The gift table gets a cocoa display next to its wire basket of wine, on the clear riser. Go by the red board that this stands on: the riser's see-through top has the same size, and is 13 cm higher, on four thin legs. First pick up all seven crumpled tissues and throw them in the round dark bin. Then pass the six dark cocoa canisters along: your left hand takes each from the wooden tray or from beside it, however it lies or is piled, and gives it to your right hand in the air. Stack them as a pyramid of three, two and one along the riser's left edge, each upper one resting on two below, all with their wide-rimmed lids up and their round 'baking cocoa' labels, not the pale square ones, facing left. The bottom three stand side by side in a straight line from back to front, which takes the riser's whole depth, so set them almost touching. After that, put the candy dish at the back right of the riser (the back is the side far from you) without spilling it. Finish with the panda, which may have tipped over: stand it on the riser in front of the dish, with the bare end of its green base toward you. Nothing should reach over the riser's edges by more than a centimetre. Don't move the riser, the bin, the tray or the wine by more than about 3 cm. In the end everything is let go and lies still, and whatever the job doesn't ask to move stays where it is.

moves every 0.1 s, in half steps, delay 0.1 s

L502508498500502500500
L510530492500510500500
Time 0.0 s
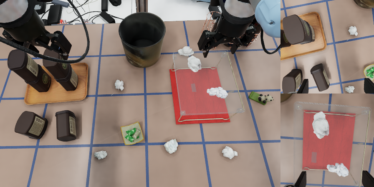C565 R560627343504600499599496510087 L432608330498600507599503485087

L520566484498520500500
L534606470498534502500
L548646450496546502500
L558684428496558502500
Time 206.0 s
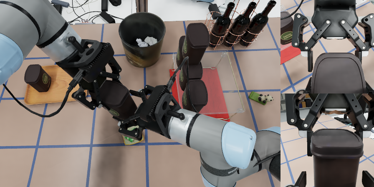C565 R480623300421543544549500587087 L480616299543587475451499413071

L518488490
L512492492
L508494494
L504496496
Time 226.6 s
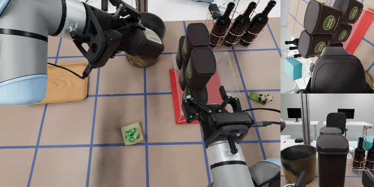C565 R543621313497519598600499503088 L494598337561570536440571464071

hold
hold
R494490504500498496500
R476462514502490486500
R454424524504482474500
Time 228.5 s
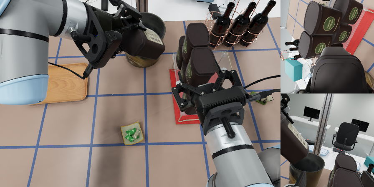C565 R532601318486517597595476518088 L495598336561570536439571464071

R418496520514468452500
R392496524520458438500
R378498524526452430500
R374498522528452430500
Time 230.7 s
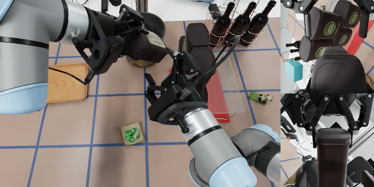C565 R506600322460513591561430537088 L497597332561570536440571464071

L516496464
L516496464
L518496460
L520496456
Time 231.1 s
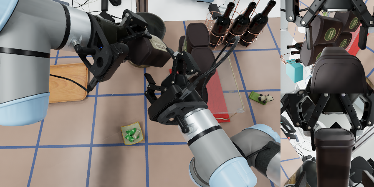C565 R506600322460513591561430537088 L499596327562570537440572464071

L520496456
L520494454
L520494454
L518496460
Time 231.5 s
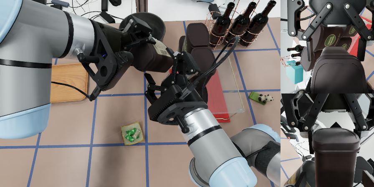C565 R506600322460513591561430537088 L501596323562570537440572464071

L514496466
L512498472
L508498480
L506500488
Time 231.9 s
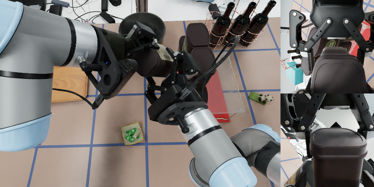C565 R506600322460513591561430537088 L503595318562570537440572464071

L504500492
L502502496
R500500500500500500460 L502502496
R500500500500500500460
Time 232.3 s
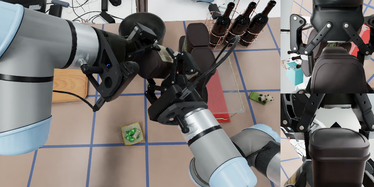C565 R506600322460513591561430536088 L503595317562570537440572464071

R500500500500500500460
hold
R500500500500500500460
R500500500500500500460
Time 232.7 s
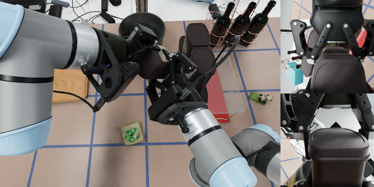C565 R506600322460513591561430536065 L503595317561570537440572464071

R500500500500500500460 L502500498500500500516
R500500500500500500460 L502500496500500500516
L502500496500500500516
L502500498500500500516
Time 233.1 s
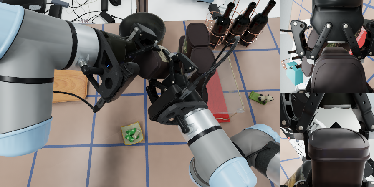C565 R506600322460513591561430536065 L503595317561570537440572464072

L494494494500500500515
L488488494
L482482490
L480480490
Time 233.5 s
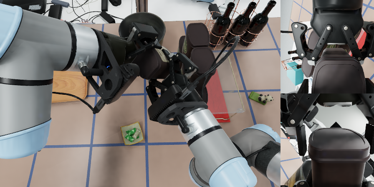C565 R506600322460513591561430536065 L503594316561570537440572464086

L480480490
L482478492
L482480492
L484480494
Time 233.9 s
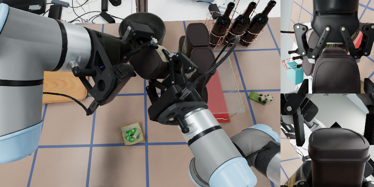C565 R506600322460513591561430536065 L501592315561570537440572464086

L484482494
L486484494
L486486496
L488486496
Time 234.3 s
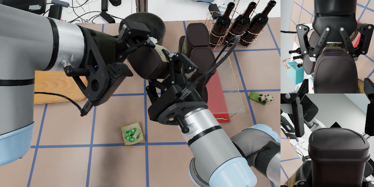C565 R506600322460513591561430536065 L499590314561570537440572464086

L488488496
L490488498
L490490498
L492490498
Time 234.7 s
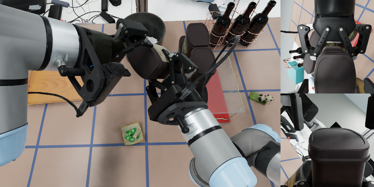C565 R506600322460513591561430536065 L498589313561570537440572464086

L492492498
L492492498
L494492498
L494492500
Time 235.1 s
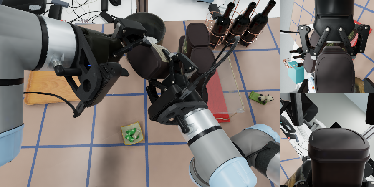C565 R506600322460513591561430536065 L497588313561570537440572464086

L494492500
L494492500
L494492500
L492492498
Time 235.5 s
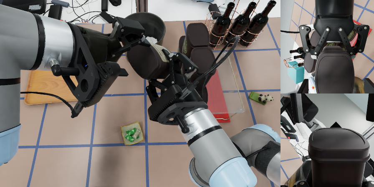C565 R506600322460513591561430536065 L496587312561570537440572464086

L492492498
L492492498
L494494500
L496496500
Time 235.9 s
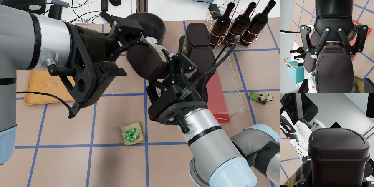C565 R506600322460513591561430536065 L496586312561570537440572464086

L498496502
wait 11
R504500504500502502490
R516498514496508510490
R536494530490516522490
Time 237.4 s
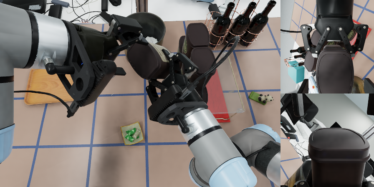C565 R506600323460513591561430536065 L495586312561570537440572464086

R558490548484524536490
R582486564478532548490
R602480574476540560490
R618476580476546570490
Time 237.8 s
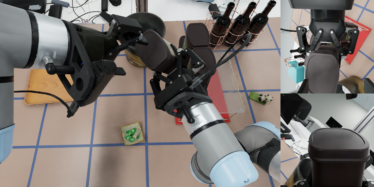C565 R512599328467514593573441534065 L495586312561570537440572464086

R628474580476550576490
R634472576480552578490
R632472568482550576490
R622474558488546568490
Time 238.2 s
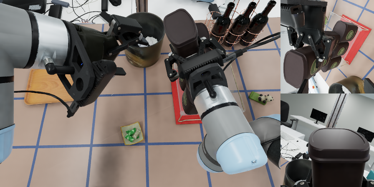C565 R529596338484516597594473520065 L495586312561570537440572464086

R604478546490540558490
R578482534494530544490
R552488522496520528490
R530492512498512516490
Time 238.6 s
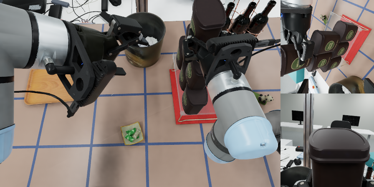C565 R541594344495517598600496505065 L495586312561570537440572464087

R516496506500506508490
R508496502
R504498502
hold
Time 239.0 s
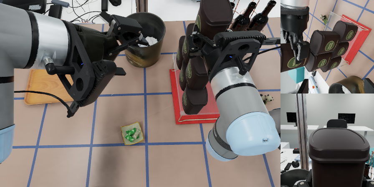C565 R543594344497518598600499503065 L495586312561570537440572464087

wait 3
R500512500
R498524498498500500490
R498524498
R498530498
R498530498
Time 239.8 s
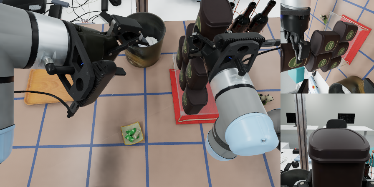C565 R543595344497518598600499503065 L495586312561570537440572464087

R498528498
R498526498
R498524498
R498520498
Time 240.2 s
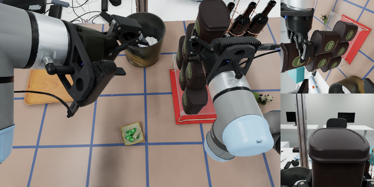C565 R543598344497518598600499503065 L495586312561570537440572464087

R498516498
R500510498
R500508498500500500522
R500506498500500500522
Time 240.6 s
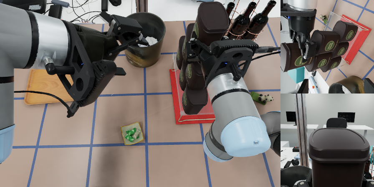C565 R543600344497518598600499503065 L495586312561570537440572464087

R500504498500500500522
R500504498500500500522
R500504498498500498520
R500504500
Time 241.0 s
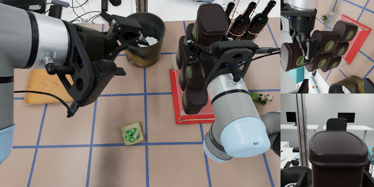C565 R543600344497518598600499503087 L495586312561570537440572464087

R500502488
R500500476
R500496468
R500496462
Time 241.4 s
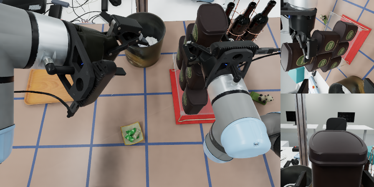C565 R543600343498518598600499503087 L495586312561570537440572464087

R500494458
R500494456
R500494456
R500494458
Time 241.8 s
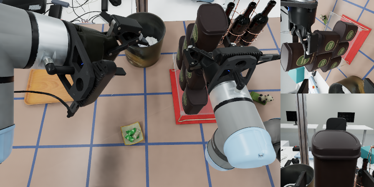C565 R543599338498518598600499503087 L495586312561570537440572464087

R500496468
R500496470
R500494474
R498492474
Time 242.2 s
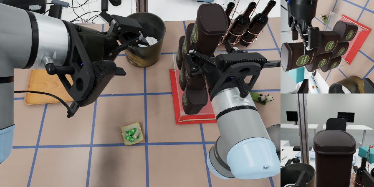C565 R543598334498518598600499503087 L495586312561570537440572464087

R498492476
R498492478
R500492480
R500494480
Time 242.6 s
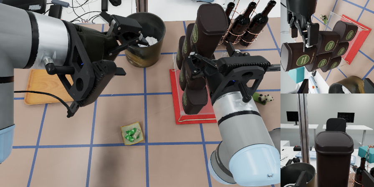C565 R543597332498518598600499503087 L495586312561570537440572464087

R500494482
R500496484
R500496486
R500498486
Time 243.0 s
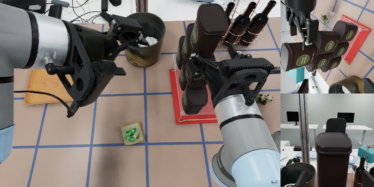C565 R543595330498518598600499503087 L495586312561570537440572464087

R500498488
R500498488
R500498490
R500498490
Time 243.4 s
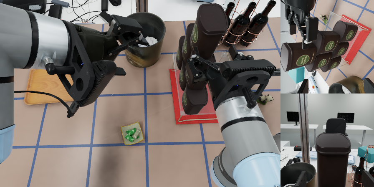C565 R543595328498518598600499503087 L495586312561570537440572464087

R498500490
R498500490
R498500490
R500500490
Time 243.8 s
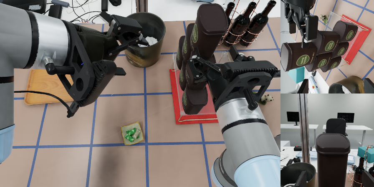C565 R543594328498518598600499503087 L495586312561570537440572464087

R500500492
R500498492
R500498492
R500500492
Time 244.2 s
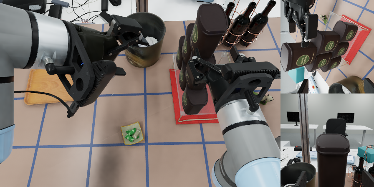C565 R543594327498518598600499503087 L495586312561570537440572464087

R500500494
R500502494
R498502496
R498504496
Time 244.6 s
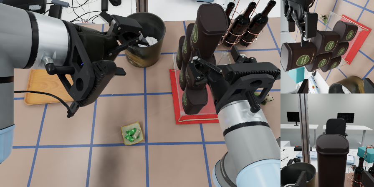C565 R543594326498518598600499503087 L495586312561570537440572464087

R498504498
R500504498
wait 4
L488506506496496500500
L456520526488482502500
L406540550474460504500
L344566576460436508500
L282588590446410510500
L312574572454424508500
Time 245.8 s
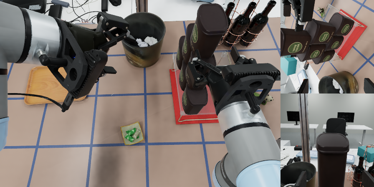C565 R543594326498519598600499503087 L483591319553575539447565445087

L270586566446406508500
L230594548438390510500
L276578534450410508500
L238584514442394508500
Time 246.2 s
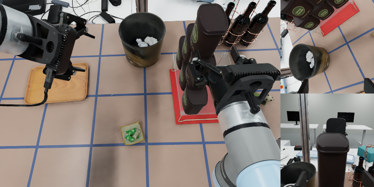C565 R543594326498519598600498503087 L454602327534586538474547416087

L306562502458422506500
L268568480450404508500
L240572456446392508500
L288556458456410508500
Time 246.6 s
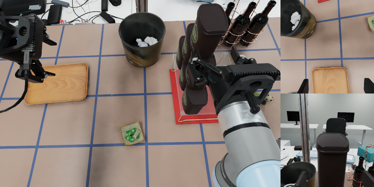C565 R543594326498519598600498503087 L427610327518594529508528404087

L272556434452402508500
L278552416452402510500
L284546404452402510500
L310538402456410510500
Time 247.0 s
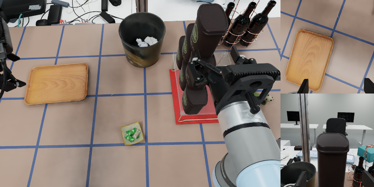C565 R543594326498519598600498503087 L399617319505599514546510412087

L356528418466430508500
L406518442478454504500
L446510466488472502500
L472506482494486502500
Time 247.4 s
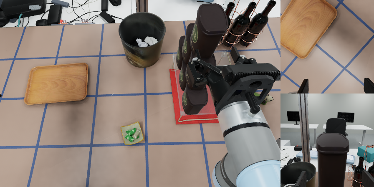C565 R543594326498519598600499503087 L384620310500600502567501426087

L486502492496494500500
L492502496
L496502498
hold
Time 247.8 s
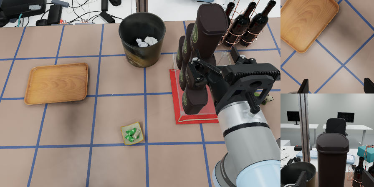C565 R543594326498519598600499503087 L381621309500600500570500429087

hold
R486504500498498502500
R448518496488494506500
R396538488476490508500
R338558472462486508500
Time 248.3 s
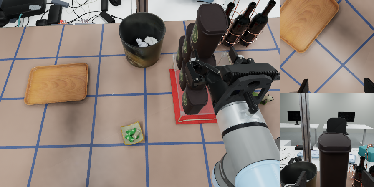C565 R540595326496521598600500504087 L381621309500600500570500429087

R292572446452482506500
R264578416448480502500
R314560424458484500500
R322556408462486496500
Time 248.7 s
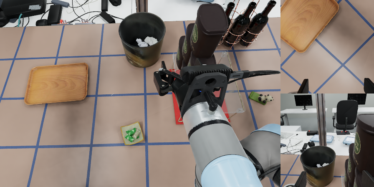C565 R515604319488539591599504511087 L381621309500600500570500429087

R346546404468488492500
R374536414476490492500
R412526436484492494500
R446516460490496496500
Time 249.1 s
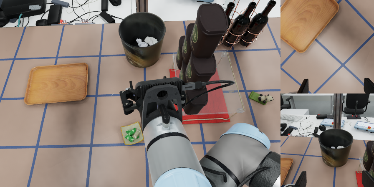C565 R499608310485550585599504515087 L381621309500600500570500429087

R472508478496498498500
R486504490
R494502496
hold
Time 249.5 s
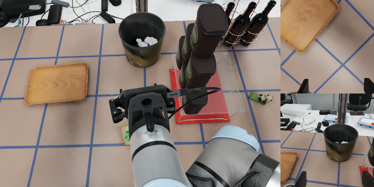C565 R494610306484552584599503517087 L381621309500600500570500429087

hold
hold
R488540498490496494500
R464640492464488484500
R442776468428480474500
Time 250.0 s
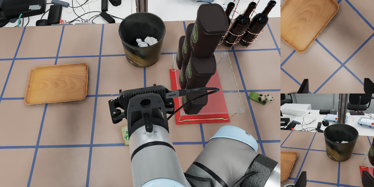C565 R494611306484553583599502517087 L381621309500600500570500429087

R450756468432482476500
R464702470446486482500
R474764434424486478500
R486706442440490482500
